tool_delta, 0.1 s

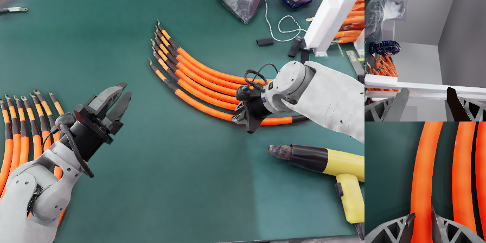R 148 792 476, -46 87 19, 26 -7 96, 18. L -122 551 394, 58 -13 80, -17 -99 -3, 41. Camera 804, 0 86 50, 100 0 0

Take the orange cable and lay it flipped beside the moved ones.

R512510486499500500482 L500500500500500500501
